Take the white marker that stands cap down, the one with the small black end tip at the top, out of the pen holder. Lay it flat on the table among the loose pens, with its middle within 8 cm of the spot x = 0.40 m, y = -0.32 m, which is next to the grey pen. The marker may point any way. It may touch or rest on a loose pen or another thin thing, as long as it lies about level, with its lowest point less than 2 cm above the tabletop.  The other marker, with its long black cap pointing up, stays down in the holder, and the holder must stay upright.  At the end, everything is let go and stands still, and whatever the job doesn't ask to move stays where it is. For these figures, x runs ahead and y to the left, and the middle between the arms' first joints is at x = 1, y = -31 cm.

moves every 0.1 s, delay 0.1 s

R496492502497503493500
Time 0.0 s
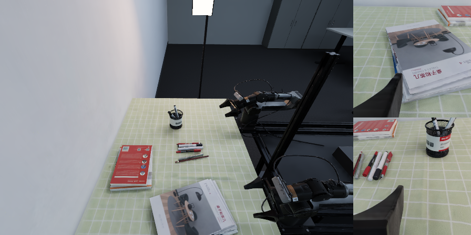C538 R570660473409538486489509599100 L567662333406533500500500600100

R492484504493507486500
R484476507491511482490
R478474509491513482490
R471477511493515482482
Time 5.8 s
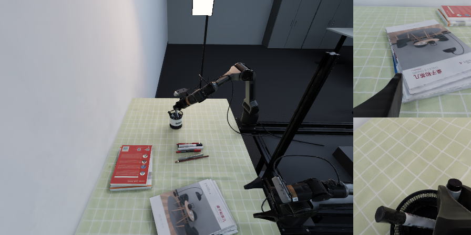C538 R497665487442568545571515569014 L567662333406533500500500600100

R499500501499500501495
R499491503499500500505
R497482506
R496468510
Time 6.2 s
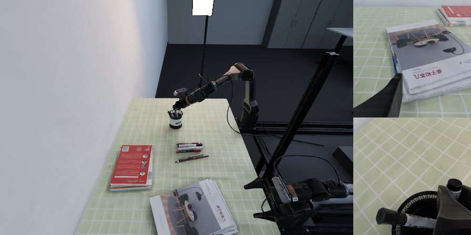C538 R496664488441568544571516569014 L567662333406533500500500600100

R495457513
R496450515
R497449516
R498450516
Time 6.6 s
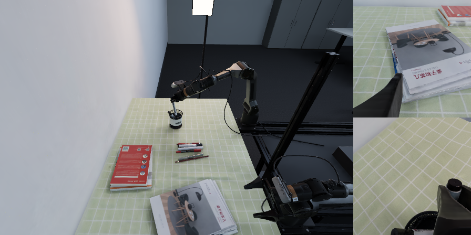C538 R492649492440567544570518569014 L567662333406533500500500600100

R499451516
R501467510
R504482504
R504494500
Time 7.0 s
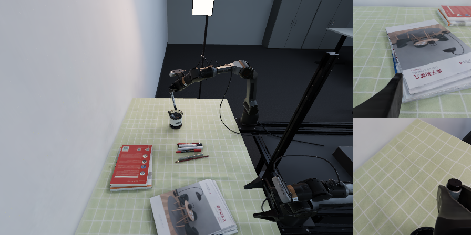C538 R490638497441568545571517568014 L567662333406533500500500600100

R504497498
R504496499
R503496499
R503496499
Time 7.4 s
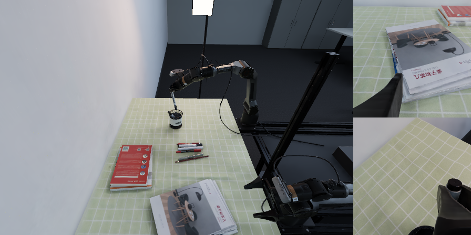C538 R491638496442568544571516568014 L567662333406533500500500600100

R502497499
R501498499
hold
hold
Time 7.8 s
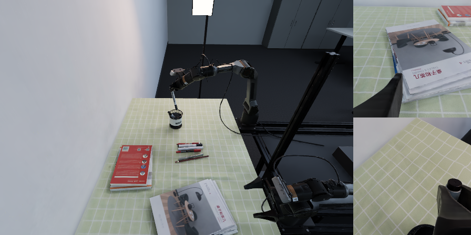C538 R491637496442568544571516568014 L567662333406533500500500600100

hold
R506499486500496498500
R512497472500493496500
R515497467500492495500
R514503461500490493500
R512508458500488492500
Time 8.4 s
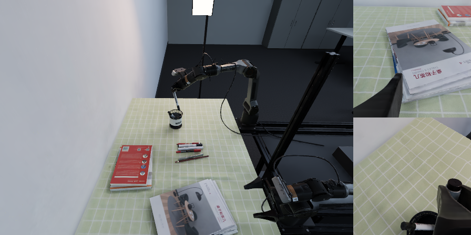C538 R495634487441570539566515574014 L567662333406533500500500600100

R511511456500487491500
R508510468500490493500
R506511468501490493500
R504511464501488493500
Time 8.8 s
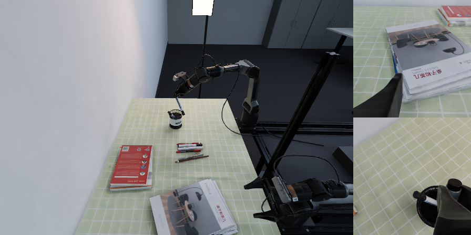C538 R498637476442575532557510581014 L567662333406533500500500600100

R504512457501486492500
R502511466500489494500
R502515466501490493500
R501519464501489493500
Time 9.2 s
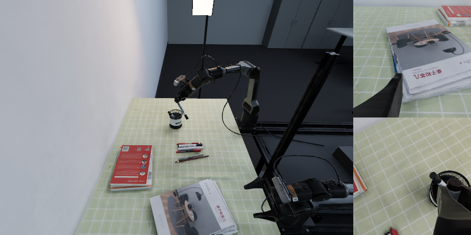C538 R499638464443578524547507588014 L567662333406533500500500600100

R502520458501487492500
R501517467501489493500
R502518466501489493500
R503519463501488493500
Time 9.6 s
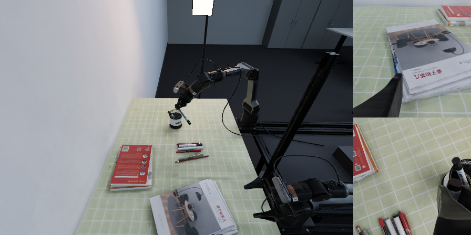C538 R500642452445582517535504594014 L567662333406533500500500600100

R503521458501486493500
R503518467501489494500
R504519467501489494500
R505521464501489494500
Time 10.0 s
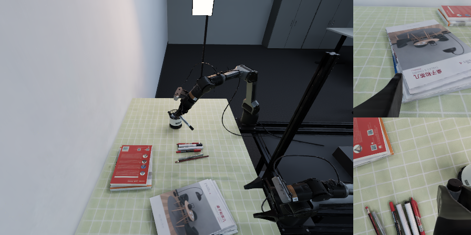C538 R501646441448585510522502597014 L567662333406533500500500600100

R505523459501487494500
R504520468501490495500
R506520467501489495500
R507521464501488494500
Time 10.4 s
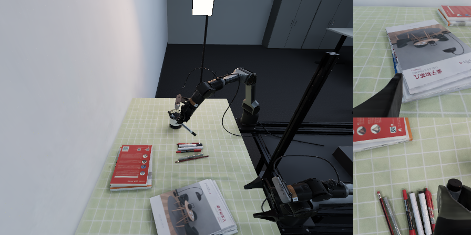C538 R503650430451587505510500600014 L567662333406533500500500600100

R508524460502487494500
R507521470501490495500
R509522468501490495500
R509523465501489495500
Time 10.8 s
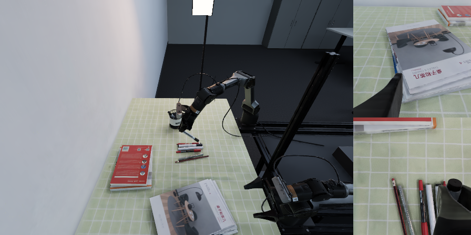C538 R505655419456590499497499600014 L567662333406533500500500600100

R510526461501487495500
R509522470501490495500
R510523470501490495500
R511525467501489495500
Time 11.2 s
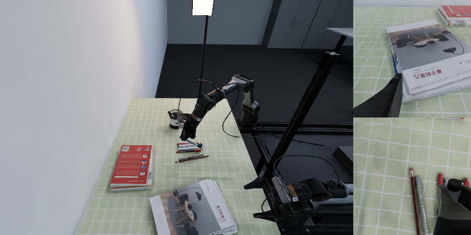C538 R508661409460591495485499599014 L567662333406533500500500600100

R511526469501489496500
R512530468501489495500
R513531465501489495500
R508523474500492497500
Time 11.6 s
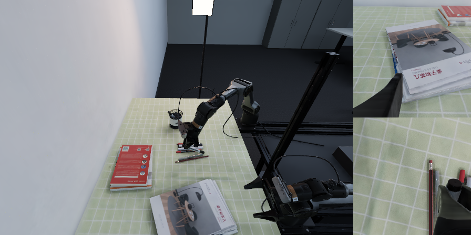C538 R511668400465593491474499597014 L567662333406533500500500600100

R503526479500494498500
R497531481500495499500
R491534485499497500500
R491534488
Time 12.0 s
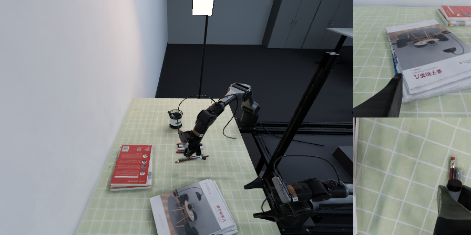C538 R512676395468594490468499595014 L567662333406533500500500600100

R492530491
R494527493
R496526495
R497525496
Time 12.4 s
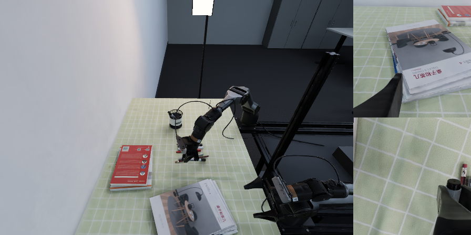C538 R510681393467594489467500594014 L567662333406533500500500600100

R498524497
R498523498
R499523498
R499524499
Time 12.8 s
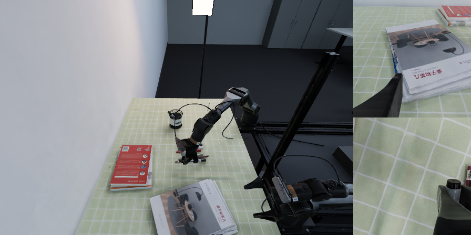C538 R509684392467594488467500594014 L567662333406533500500500600100

R499525499
R499524499
R500521500
R501519500
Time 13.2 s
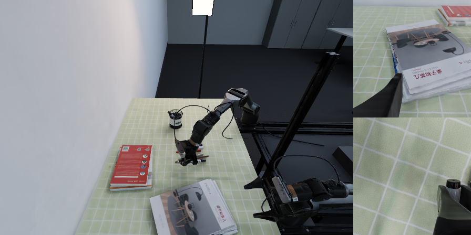C538 R508686392467593488466500594014 L567662333406533500500500600100

R501517501
R501517501
R501517501
R502515501
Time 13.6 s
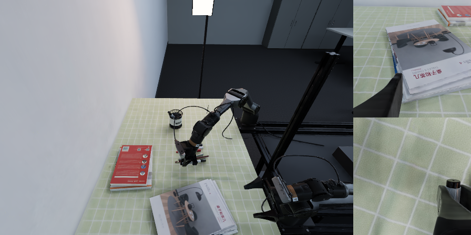C538 R508687392466593488466500594014 L567662333406533500500500600100

R502511501
R502506501
R501502501
hold
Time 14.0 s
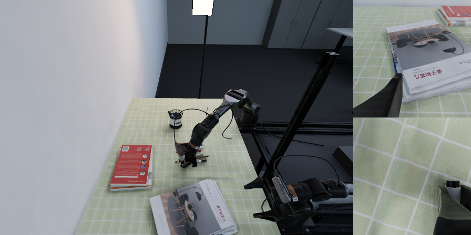C538 R509691392468594489467500595014 L567662333406533500500500600100

R500498499
R500497499
R500497499
R499498499500500500506
R500498499
R500498499
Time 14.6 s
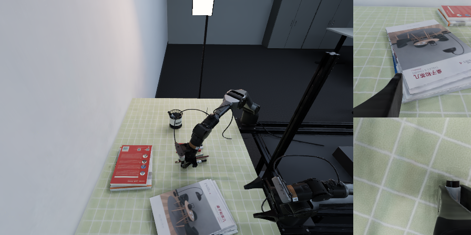C538 R509691392468594489467500595014 L567662333406533500500500600100

R500498499
R500498499
R500498499500500500516
R500498500500500500517
R500498500500500500510
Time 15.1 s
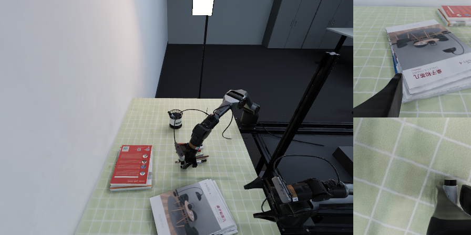C538 R509691392468594489467500595029 L567662333406533500500500600100

R500498500
R500498500
hold
hold
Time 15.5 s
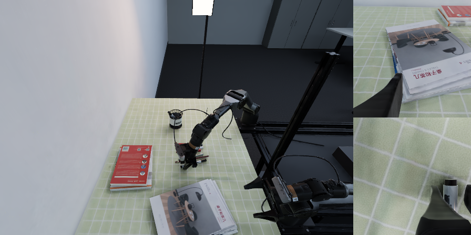C538 R509691392468594489467500595030 L567662333406533500500500600100

R500483500
R501468500
R502452501499500501500
R503440501498499502500
R503454501498499502500
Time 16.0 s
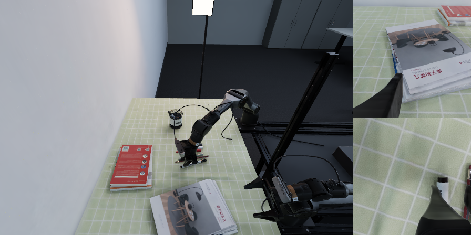C538 R509680392468594490468500595030 L567662333406533500500500600100

R502474501
R502491500
R502498500
R501497500
